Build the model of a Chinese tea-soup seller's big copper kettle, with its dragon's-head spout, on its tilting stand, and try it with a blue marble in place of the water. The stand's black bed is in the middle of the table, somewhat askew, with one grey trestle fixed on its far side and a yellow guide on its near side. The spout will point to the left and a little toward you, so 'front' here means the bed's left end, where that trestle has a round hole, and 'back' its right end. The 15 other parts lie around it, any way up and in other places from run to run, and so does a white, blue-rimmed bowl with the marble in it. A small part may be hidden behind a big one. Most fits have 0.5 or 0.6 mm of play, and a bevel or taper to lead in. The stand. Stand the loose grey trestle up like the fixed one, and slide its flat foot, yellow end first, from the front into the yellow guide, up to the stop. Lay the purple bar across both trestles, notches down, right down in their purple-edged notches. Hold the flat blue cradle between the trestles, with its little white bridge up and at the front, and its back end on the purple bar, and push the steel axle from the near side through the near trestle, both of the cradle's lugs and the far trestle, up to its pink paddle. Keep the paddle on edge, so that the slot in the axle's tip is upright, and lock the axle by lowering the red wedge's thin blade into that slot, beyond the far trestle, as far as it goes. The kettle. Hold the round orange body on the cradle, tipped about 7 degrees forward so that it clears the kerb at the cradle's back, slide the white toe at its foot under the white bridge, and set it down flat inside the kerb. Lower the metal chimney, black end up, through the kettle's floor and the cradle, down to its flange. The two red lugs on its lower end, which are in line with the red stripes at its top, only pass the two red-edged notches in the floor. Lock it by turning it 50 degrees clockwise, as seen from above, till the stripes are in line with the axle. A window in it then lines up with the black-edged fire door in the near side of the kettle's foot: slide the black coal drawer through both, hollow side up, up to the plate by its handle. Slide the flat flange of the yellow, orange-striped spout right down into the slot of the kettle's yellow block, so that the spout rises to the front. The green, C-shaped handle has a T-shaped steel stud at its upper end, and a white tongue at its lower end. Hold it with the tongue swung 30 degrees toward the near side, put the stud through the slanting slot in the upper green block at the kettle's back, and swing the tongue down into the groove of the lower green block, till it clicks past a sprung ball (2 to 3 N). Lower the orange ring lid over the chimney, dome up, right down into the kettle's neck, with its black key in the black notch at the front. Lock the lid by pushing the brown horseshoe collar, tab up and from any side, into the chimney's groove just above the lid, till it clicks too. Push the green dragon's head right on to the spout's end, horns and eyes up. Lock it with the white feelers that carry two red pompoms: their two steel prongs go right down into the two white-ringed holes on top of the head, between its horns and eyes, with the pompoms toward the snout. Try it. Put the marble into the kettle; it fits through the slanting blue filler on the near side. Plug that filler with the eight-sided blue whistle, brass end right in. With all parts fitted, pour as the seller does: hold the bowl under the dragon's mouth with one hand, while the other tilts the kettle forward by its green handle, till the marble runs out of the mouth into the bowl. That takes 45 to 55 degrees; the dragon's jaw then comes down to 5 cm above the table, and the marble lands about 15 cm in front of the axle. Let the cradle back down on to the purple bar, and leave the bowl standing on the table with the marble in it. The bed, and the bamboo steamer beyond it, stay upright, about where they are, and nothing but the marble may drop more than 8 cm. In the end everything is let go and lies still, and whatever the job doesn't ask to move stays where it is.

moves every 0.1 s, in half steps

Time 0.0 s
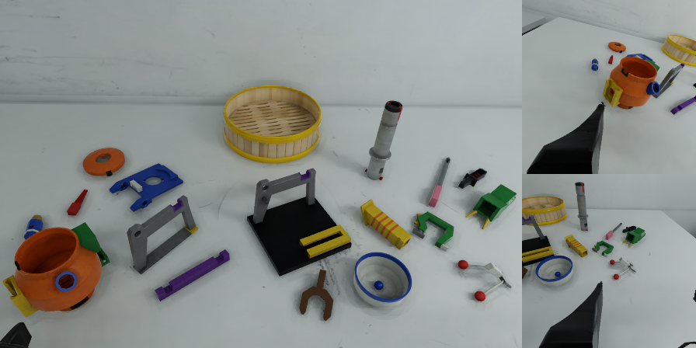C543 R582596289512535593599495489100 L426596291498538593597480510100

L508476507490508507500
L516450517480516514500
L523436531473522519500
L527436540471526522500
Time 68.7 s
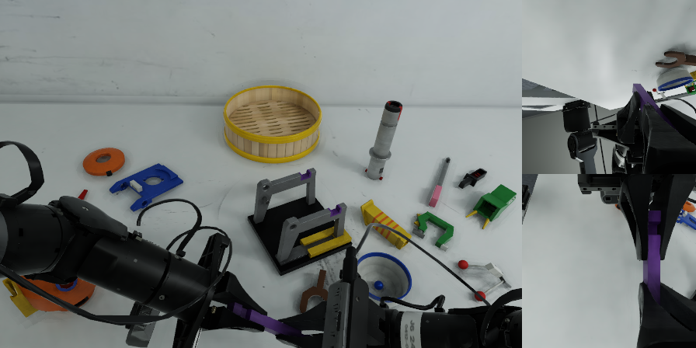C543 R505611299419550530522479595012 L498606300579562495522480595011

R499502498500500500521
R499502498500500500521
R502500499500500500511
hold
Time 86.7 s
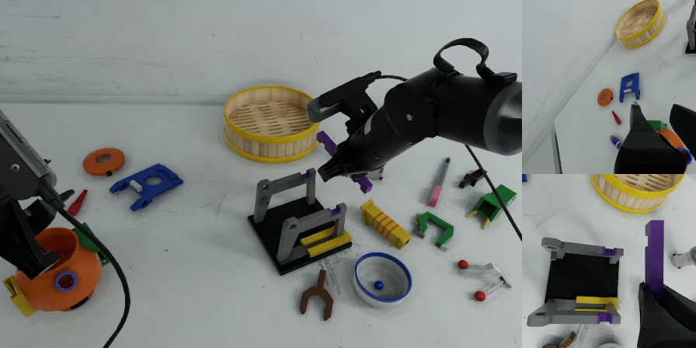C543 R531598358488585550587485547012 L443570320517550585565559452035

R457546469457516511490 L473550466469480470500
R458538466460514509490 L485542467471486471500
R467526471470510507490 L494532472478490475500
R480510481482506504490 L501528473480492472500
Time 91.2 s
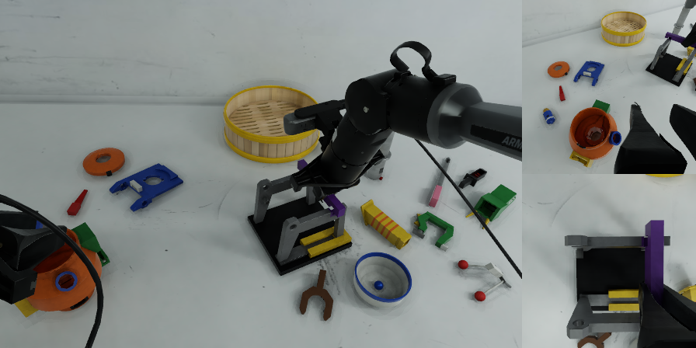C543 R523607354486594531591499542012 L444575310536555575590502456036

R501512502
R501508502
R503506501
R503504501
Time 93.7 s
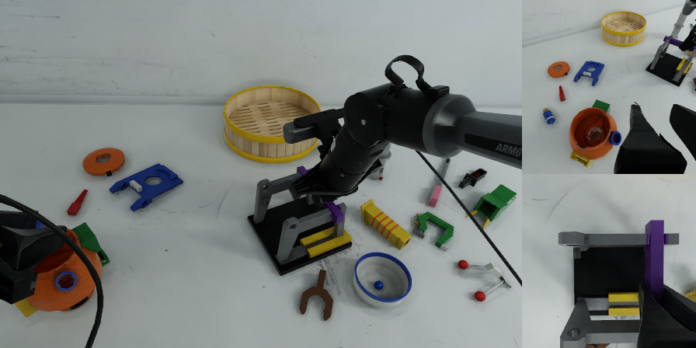C543 R523611354486594532591499542017 L444575311536555575589502455036

R500502500499500498521 L493494558494506505500
R500500500500500500510 L491488572494508507500
R500494500 L491492581494510507500
R500494500 L491500586494510507500
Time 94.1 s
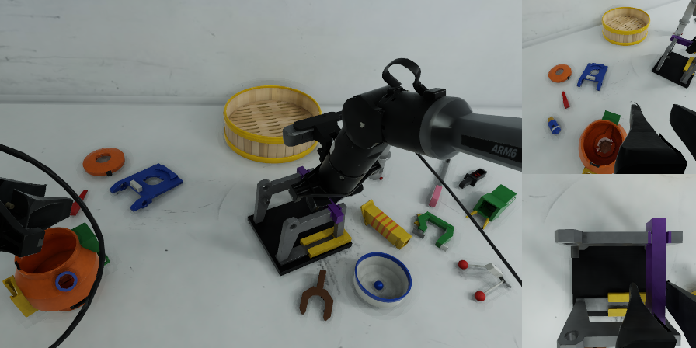C543 R523612354487594531591499542032 L442575321537560571588503452036

R498494501 L493504585494512507500
R501486497 L493512585494512505508
R502478495 L493518585495512504508
R503472492 L494522582495512504500
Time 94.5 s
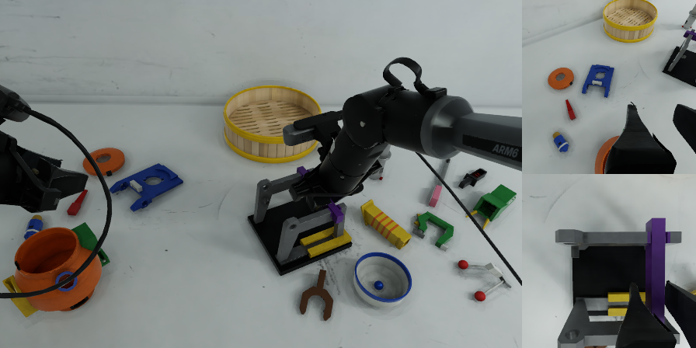C543 R523611354487594531591499542032 L440579336539564566585502447043

R505462487 L495530579495512504500
R506456484 L494536578495512504500
R506454484 L495538575495510504500
R506454484 L496542572495510504500
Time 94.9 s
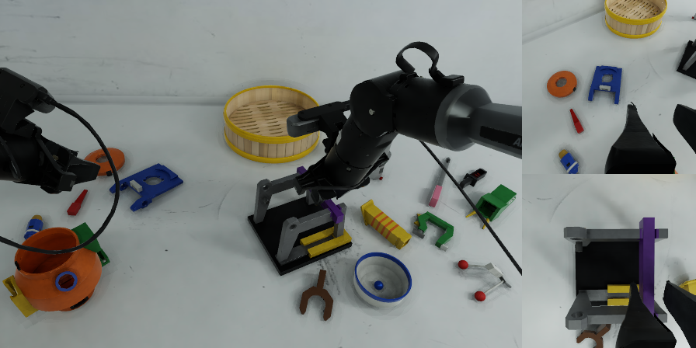C543 R524607352487594532591499542032 L438585347541567561582502443043

R506452484 L495546571495510502500
R506452484 L498548567495512502500
R524464476496502506500 L499554564496512502500
R543476465495504513500 L498558563497512503500
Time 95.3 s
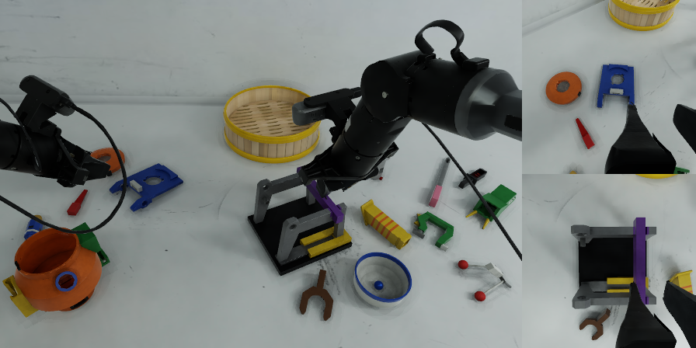C543 R526600349486594531591500541032 L436596359542571556579501439043

R553488458492504517500 L500558557496512502500
R557496456493506519500 L501562555496512502500
R549498462498506519500 L502560548496510502500
R540498466499506518500 L503554540496510502500
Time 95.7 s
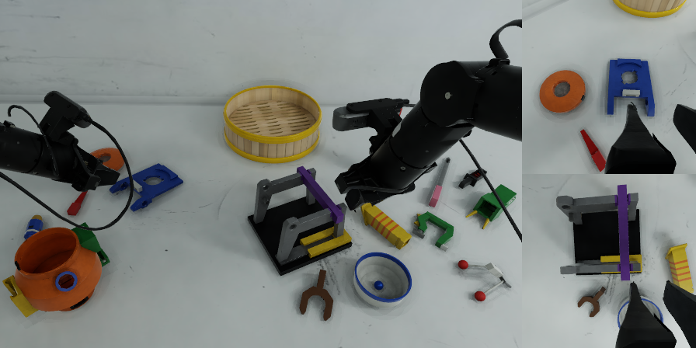C543 R536600342478594527592510538032 L435607367544573552576500435043

R530496475500506515500 L504542533498508501500
R523502478501506513500 L506522522500506500500
R520508482503504512500 L508506512
R518510485502504510500 L510496507
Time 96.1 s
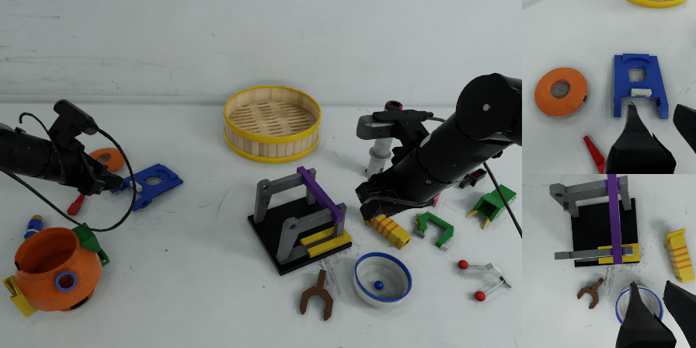C543 R540601338473592528592516535032 L434612370544574550575500434043

R515508489503504507500 L509494505
R511504491502504505500 L509496505
R510504493502504505500 L509496505
R512504492502504505500 L508498503
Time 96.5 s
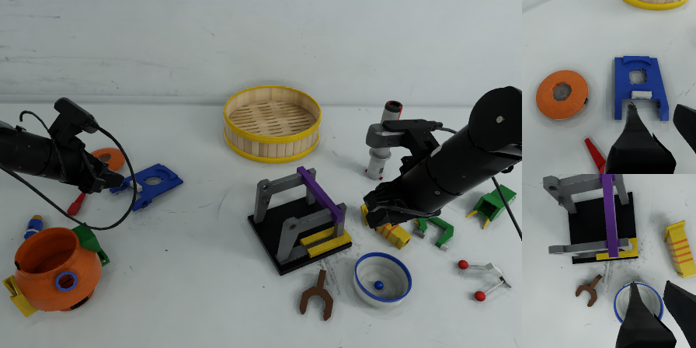C543 R542603336472592528592518534032 L435612370545574551575500434043

R512506492502504505500 L506500499
R508502494502502505500
R505498498
R502496499
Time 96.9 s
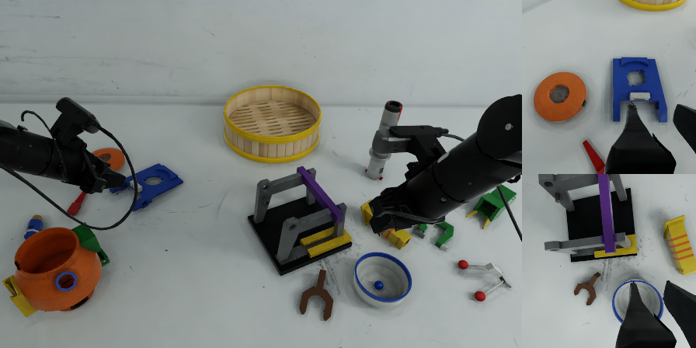C543 R543604335470591528592520533032 L435612370545573550574500433043

R502494499
R502496499
R502496499
R503496501
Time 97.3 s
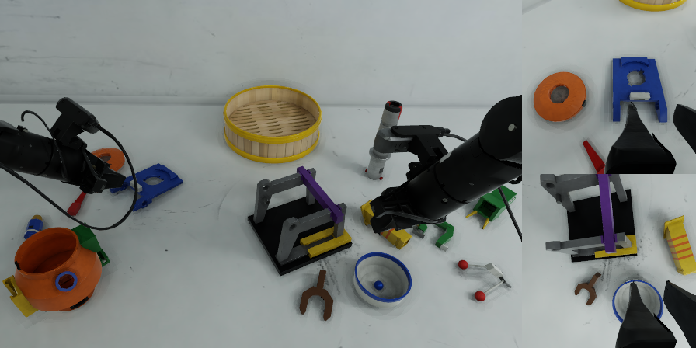C543 R543604335470591529592520533032 L435612370545573550574500433043

hold
hold
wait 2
L511516510
L519528518
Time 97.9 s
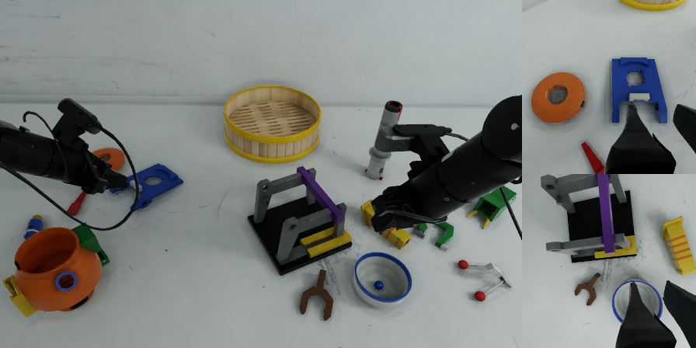C543 R543603335470591530592520532032 L436612370546573550574500433043

L521534521
L514530522
L508522523
L506518522
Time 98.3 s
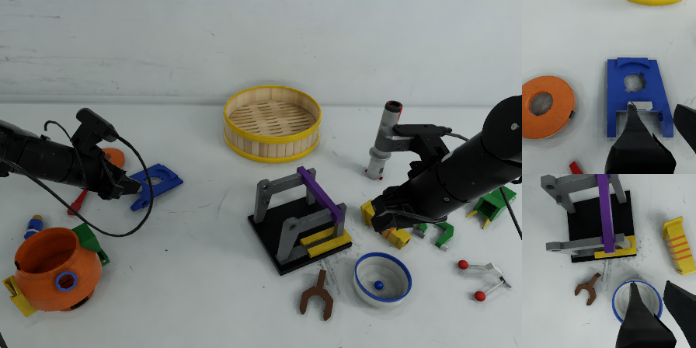C543 R543603335470591530592520532032 L440618373547574549573498432043

L504514518
L503512516
L500506513
L500506513
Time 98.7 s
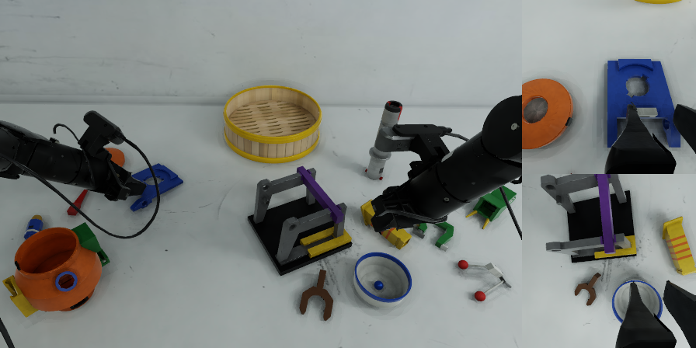C543 R543603335470591530592520532032 L442620374547574549574498432043

L500508513
L500510513
L499506512
L495502509
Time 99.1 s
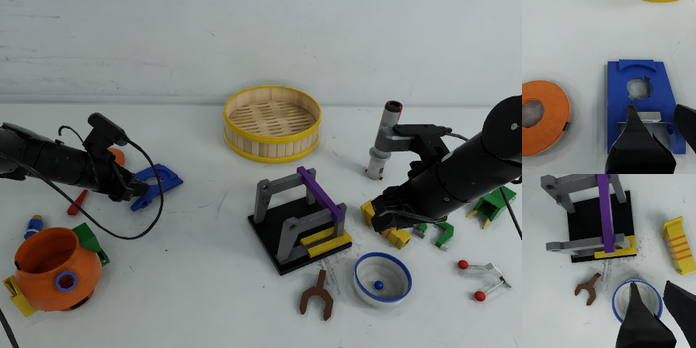C543 R543603335470591530592520532032 L443622376547574549574498432043

L494498507
L494498507
L493498508
L493498508
L495498504
L496500502
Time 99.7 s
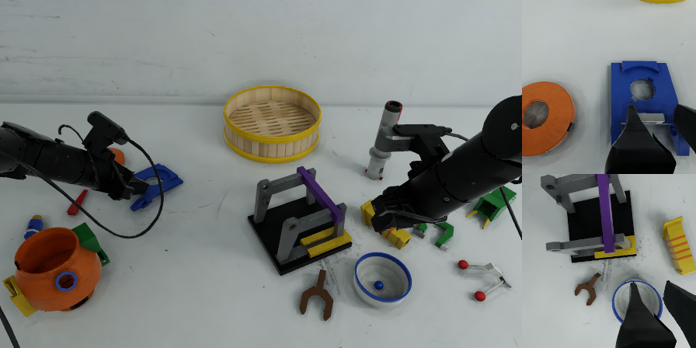C543 R543603335470591530592520532032 L442622376546574550574500433043

hold
hold
hold
L497500499500502500473
